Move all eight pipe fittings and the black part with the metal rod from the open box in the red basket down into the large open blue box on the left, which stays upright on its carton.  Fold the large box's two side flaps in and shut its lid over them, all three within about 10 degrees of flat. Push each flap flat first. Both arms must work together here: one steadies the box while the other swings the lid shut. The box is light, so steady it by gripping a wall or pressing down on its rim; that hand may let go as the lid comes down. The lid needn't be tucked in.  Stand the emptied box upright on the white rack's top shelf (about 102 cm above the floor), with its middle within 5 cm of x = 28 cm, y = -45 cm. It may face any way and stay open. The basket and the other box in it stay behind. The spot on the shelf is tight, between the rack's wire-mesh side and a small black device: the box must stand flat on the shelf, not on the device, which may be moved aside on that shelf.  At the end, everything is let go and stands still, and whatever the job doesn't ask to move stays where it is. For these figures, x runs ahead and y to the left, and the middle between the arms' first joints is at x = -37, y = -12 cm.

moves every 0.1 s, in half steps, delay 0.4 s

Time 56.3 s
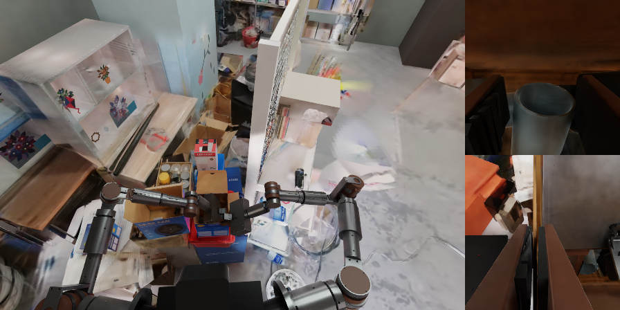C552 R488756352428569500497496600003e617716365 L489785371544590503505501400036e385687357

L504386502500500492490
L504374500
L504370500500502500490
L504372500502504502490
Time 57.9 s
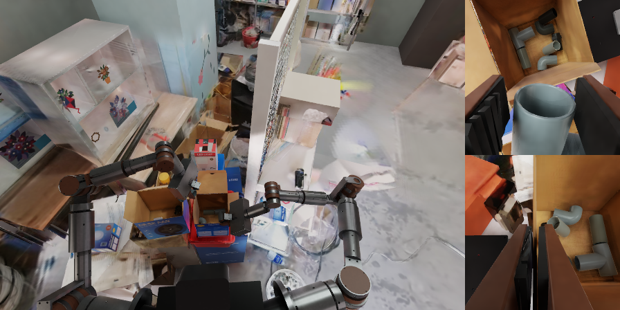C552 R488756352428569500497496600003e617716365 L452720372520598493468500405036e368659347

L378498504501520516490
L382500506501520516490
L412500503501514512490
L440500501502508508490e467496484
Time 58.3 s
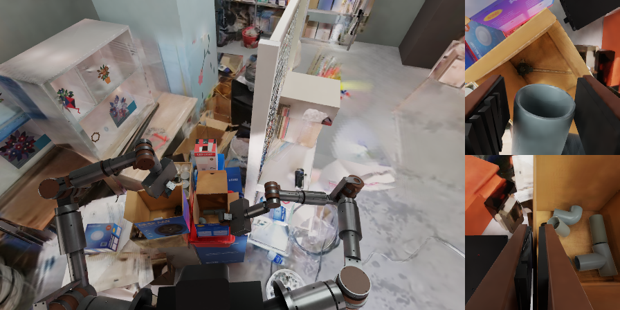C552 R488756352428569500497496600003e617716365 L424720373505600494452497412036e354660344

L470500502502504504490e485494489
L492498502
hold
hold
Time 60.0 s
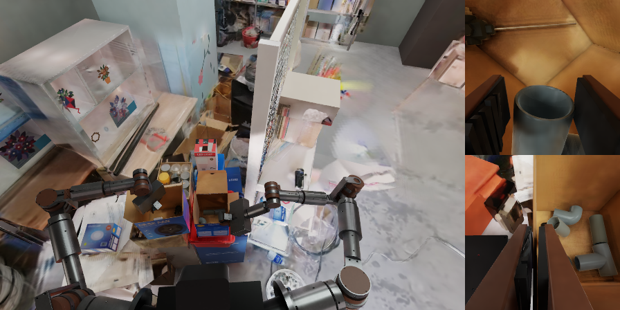C552 R488756352428569500497496600003e617716365 L403771376495600496443494418036e339685347

L498566496e514522507
L498548500
L498540498
L498522498500500500517
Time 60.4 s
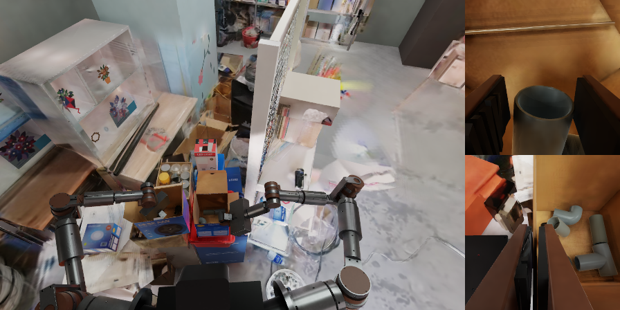C552 R488756352428569500497496600003e617716365 L402796375495600495443493418036e340697349

L500504500500500500517
L500500500500500500510
hold
hold
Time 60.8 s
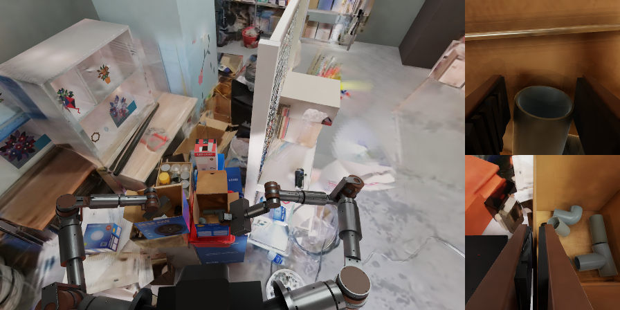C552 R488756352428569500497496600003e617716365 L402803375495600495443493418041e341700350

hold
L500474500
L500450500
L502418502
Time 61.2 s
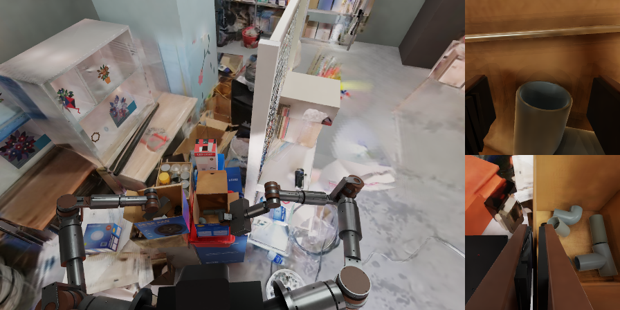C552 R488756352428569500497496600003e617716365 L402803375494600495443493418053e341699350

L500394502
L502384506
L502380504
L502378504500500498520
L502380504502500498520
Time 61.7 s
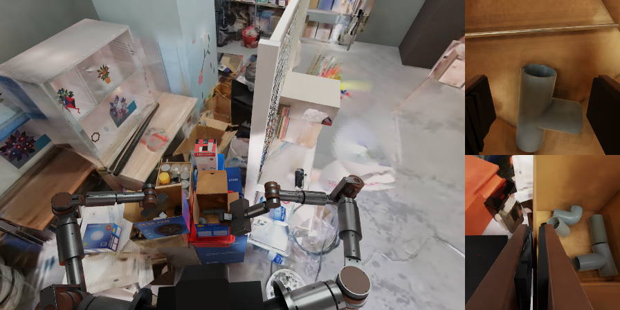C552 R488756352428569500497496600003e617716365 L402787374494600495443492418053e340692349

L510380503504500496500
L516382503506500494500e501434478
L538394500506500494500e519436485
L558408497506500494500
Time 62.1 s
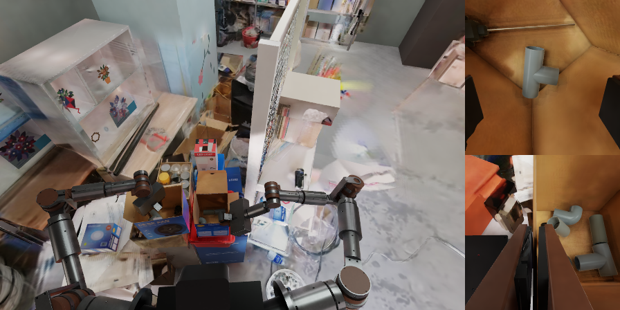C552 R488756352428569500497496600003e617716365 L402761375494600495443493418072e339679346

L552434495506500494500
L540458496
L520480499
L504496502
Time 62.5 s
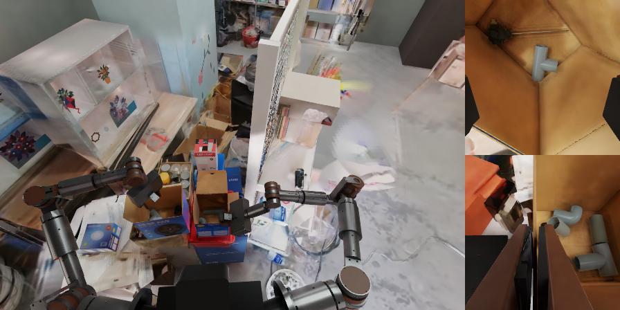C552 R488756352428569500497496600003e617716365 L410739374499600499443498418072e341667343

hold
hold
L518500499500482500500
L536500500502464500500
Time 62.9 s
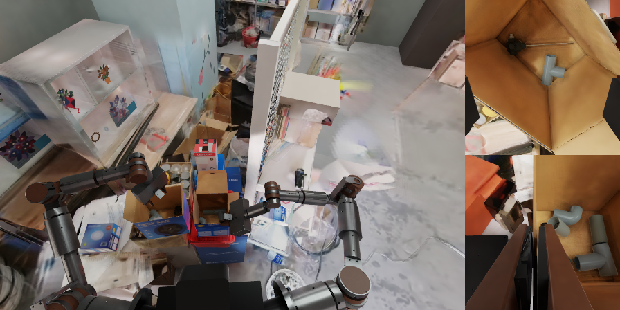C552 R488756352428569500497496600003e617716365 L415733374500600500443500418072e346662343

L560498501502444500500
L576498500502426500500
L582500500502422502500
L584500500502420502500
L586500500502420500500
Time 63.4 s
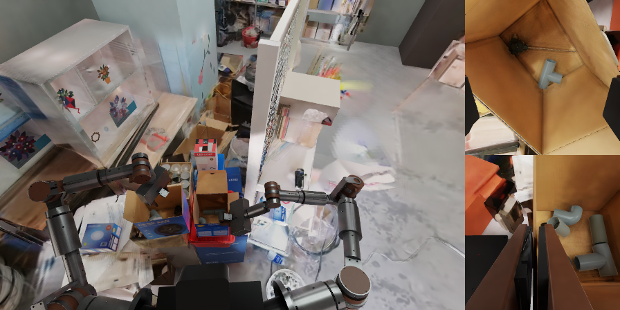C552 R488756352428569500497496600003e617716365 L422733374500600501469501405072e353659343

L586500500502418500500
L584500500502418502500
L586500500502418502500
L586500500502420502500
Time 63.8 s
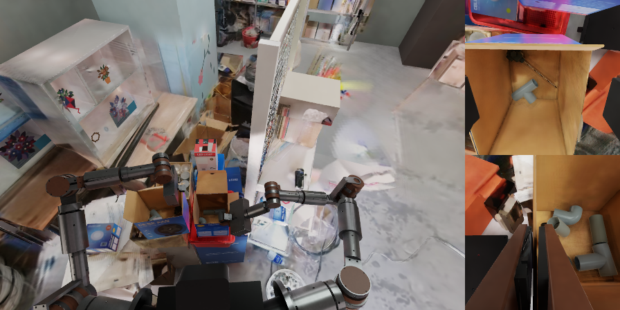C552 R488756352428569500497496600003e617716365 L441733374500600501532501405072e372653343

L586502500502420502500
L580502498504422502500
L576502500504426502500
L548514501502444500500
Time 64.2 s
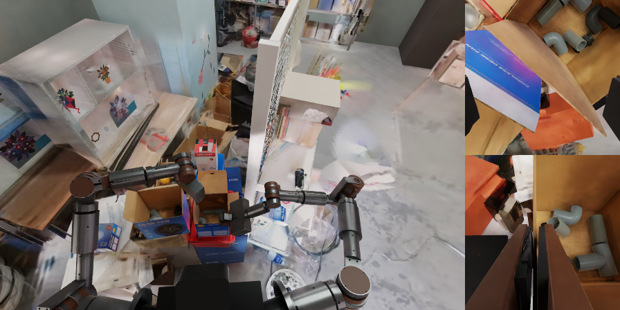C552 R488756352428569500497496600003e617716365 L461733374498600501583502445072e393649340

L522524499500462500500
L506514500500482502500
hold
hold
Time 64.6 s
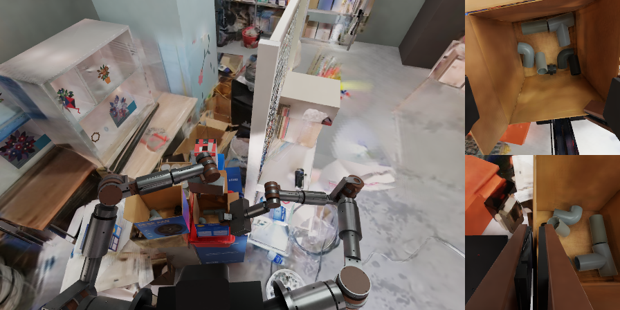C552 R488756352428569500497496600003e617716365 L476734374497600500600503500072e411650335

hold
hold
L499520484492500500500
L500538470484500497500
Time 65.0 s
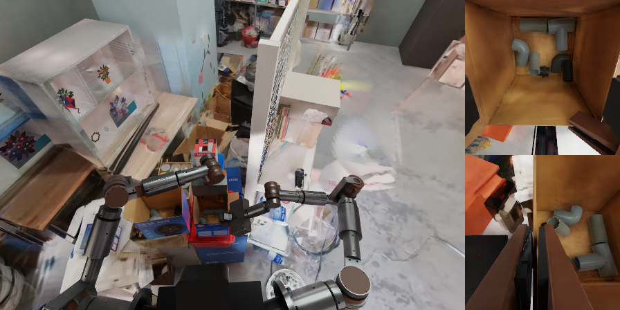C552 R488756352428569500497496600003e617716365 L476735375496600501600504505072e414652335

L500566456476500497500
L501586446470500498500
L498600464480500499500e490566542
L497610486494500500500e490564538
L496594492
L496576496
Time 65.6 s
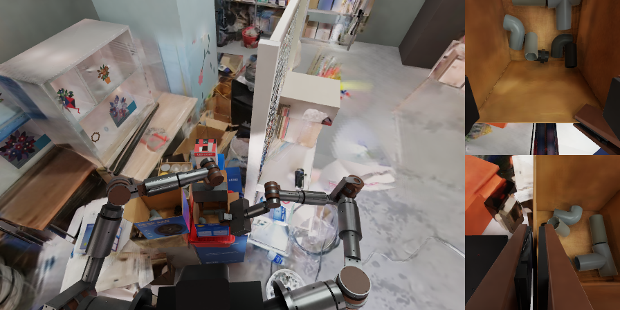C552 R488756352428569500497496600003e617716365 L477748366498599484600503504072e413659340

L494564492
L495558486
L495546478
L493536472500502504500
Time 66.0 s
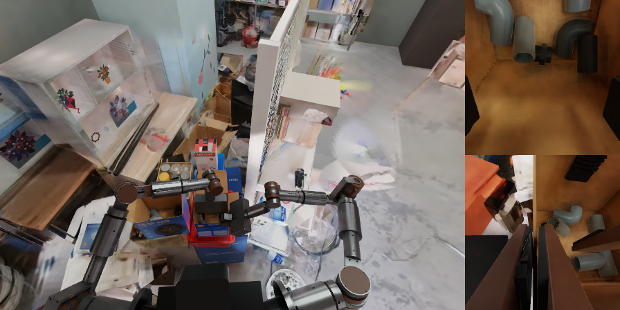C552 R488756352428569500497496600003e617716365 L477768364499598481600502504072e412669346

L495518484
L498506496e496508504
Le494508506
hold
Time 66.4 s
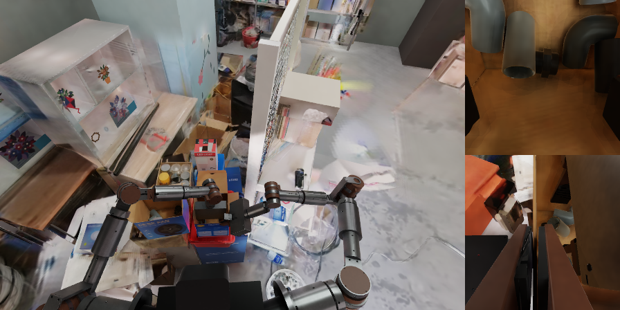C552 R488756352428569500497496600003e617716365 L476779359498598481600503504072e413673347

hold
hold
L500514502
L500528502
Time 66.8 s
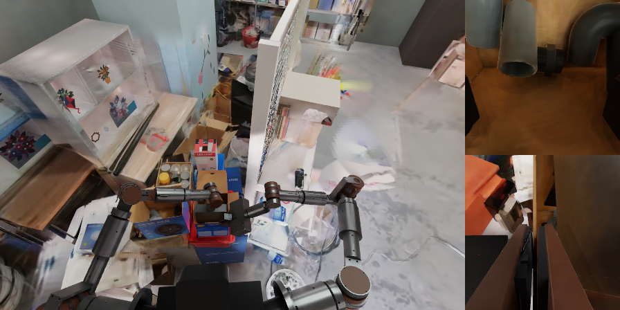C552 R488756352428569500497496600003e617716365 L475780358497598481600504503072e413675347

L498532498
L496532494
L496530494
L498528494e493526510
L498516496498500500460e494520508
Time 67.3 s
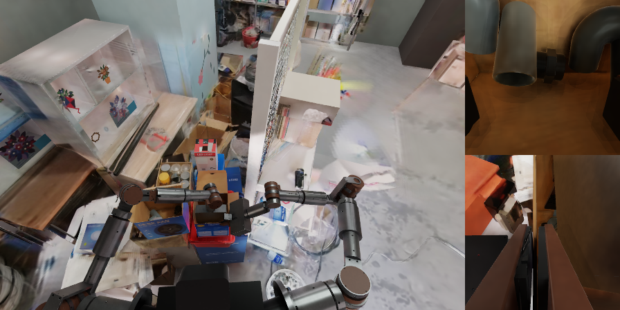C552 R488756352428569500497496600003e617716365 L475784359497598481600504504072e413677348

L500506496498500500460
L500500502500500500460
L500500500500500500464
L500500500500500500469
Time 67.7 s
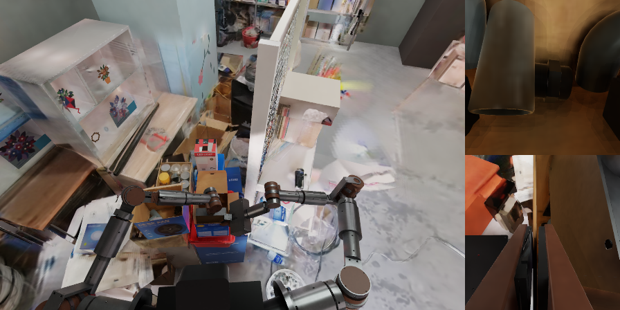C552 R488756352428569500497497600003e617716365 L475790357497598480600504503051e413680349

L500500500500500500469
L500500500500500500469
hold
hold
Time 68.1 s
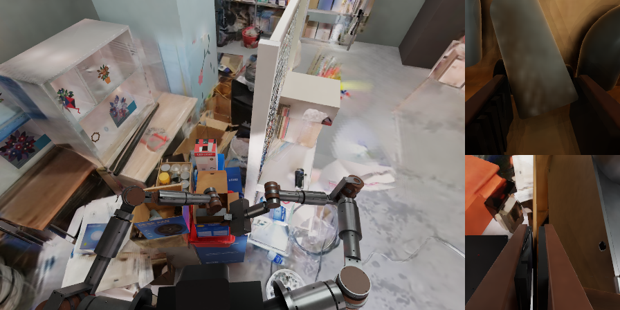C552 R488756352428569500497497600003e617716365 L475790358497598480600504503032e413681349

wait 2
L500480504
L502458508
L505444514
L507440518
L509424518502498498490
L509410516
L507396510
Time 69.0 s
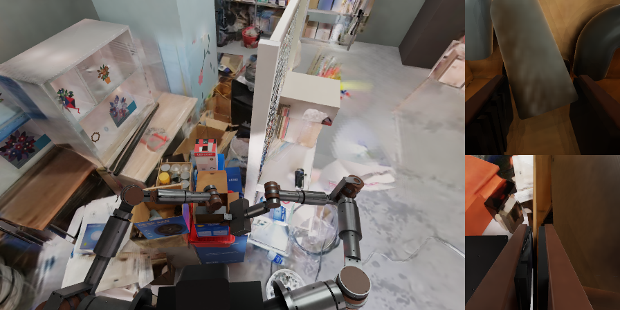C552 R488756352428569500497496600003e617716365 L475783359496598480600505503032e413677348

L508384504
L506380502
L506380502502502496490
L498380500507506490490e463444484
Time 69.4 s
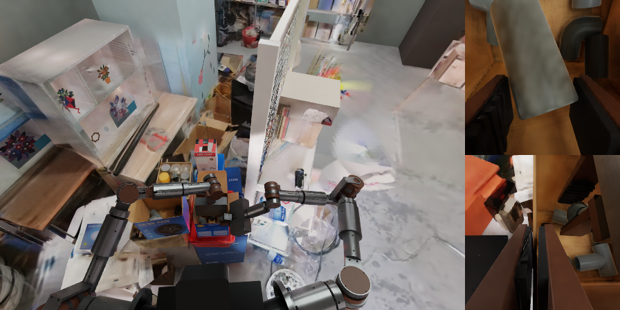C552 R488756352428569500497497600003e617716365 L476764362497598481600504504032e411669346

L492382500511510485490
L450412507513510481490
L411446517513512481490
L393470524513510483490
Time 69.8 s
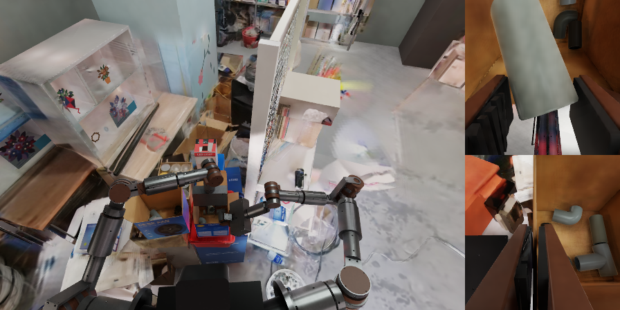C552 R488756352428569500497497600003e617716365 L477738362500598482600501502032e405658342

L385492524511508485490
L383498524509510486490
L383498524511508485490
L389498524511508485490
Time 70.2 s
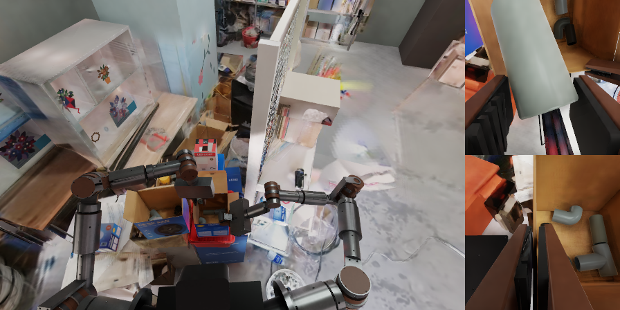C552 R488756352428569500497497600003e617716365 L461724365512599492599488493032e381649340

L393496524509508486490
L421498516507504490490e411522471
L443498511504502492490
L472500507
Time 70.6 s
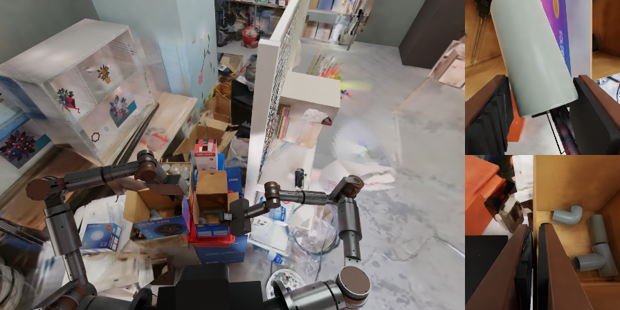C552 R488756352428569500497497600003e617716365 L436724370522598498596478483032e352652338

L494500502
hold
hold
L500524500
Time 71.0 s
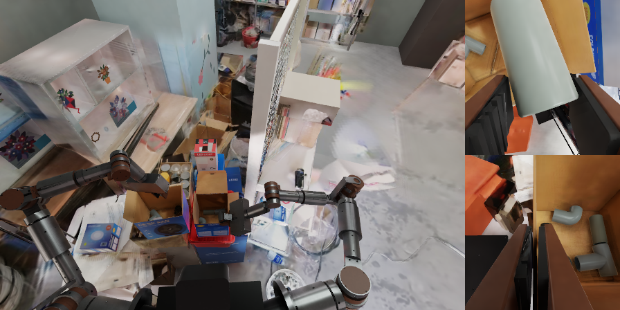C552 R488756352428569500497497600003e617716365 L423723373528596502594473480032e336656334

L500548500
L498580500
L498604498
L498614496
L498616498
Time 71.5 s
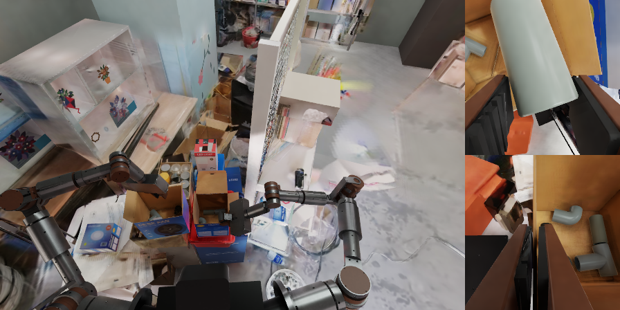C552 R488756352428569500497497600003e617716365 L424728373528596502594473479032e335659335

L496618498
L496620498
L498618496
L498618496
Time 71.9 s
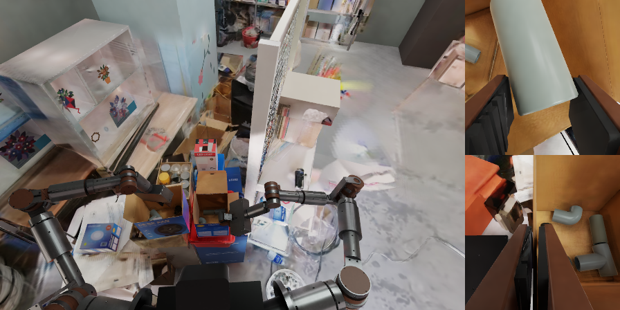C552 R488756352428569500497497600003e617716365 L424752373528596502594473479031e334668339

L496614496
L496606494
L498578496
L498556496
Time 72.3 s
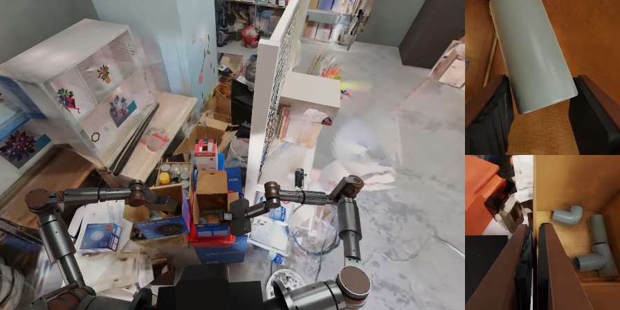C552 R488756352428569500497497600003e617716365 L423777374529596502594472480031e335679344

L500542498
L500536498
L498520500500500500517
L498504498500500500517
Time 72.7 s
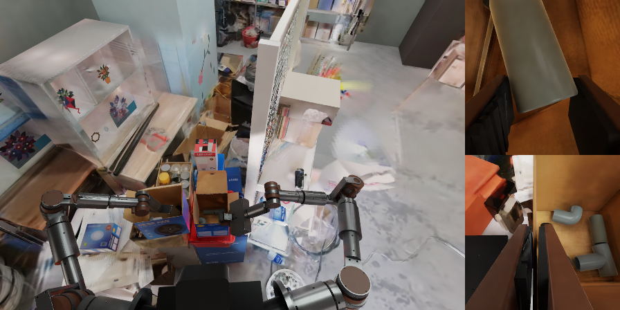C552 R488756352428569500497497600003e617716365 L423796373528596502594473480031e338688348

L500500500500500500510
hold
hold
hold
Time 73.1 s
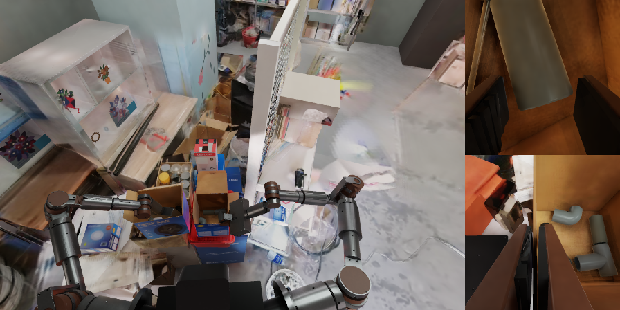C552 R488756352428569500497497600003e617716365 L423800373528596501594473480048e339691349

L500476500
L500452500
L502420502
L502396502
L502384504
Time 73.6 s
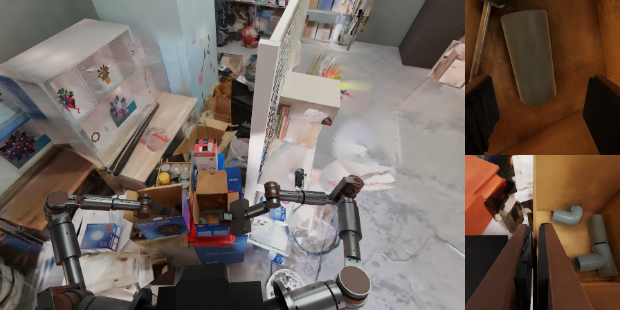C552 R488756352428569500497497600003e617716365 L423798372528596501594473480048e338689348

L502382504e481452475
L504380504500500502524e493450478
L504382502500500504524
L493382510501500514506
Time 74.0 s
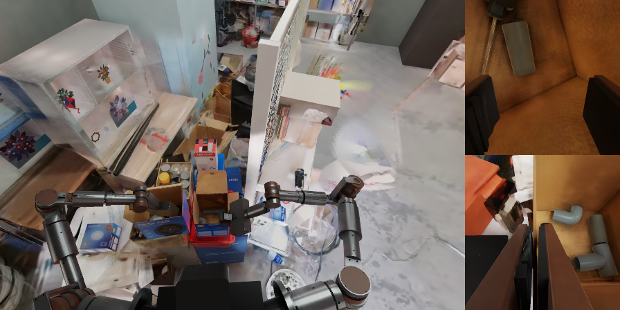C552 R488756352428569500497497600003e617716365 L423778372528596501594473480048e336679345

L485384515501500526500
L470402532501498526500
L456418546501498524500
L462442538499498518500
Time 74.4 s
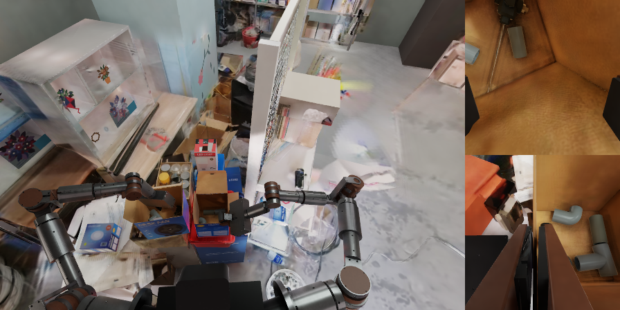C552 R488756352428569500497497600003e617716365 L421753373521598500596479480072e337667340

L474464529499500512500
L487484513
L498496504
hold
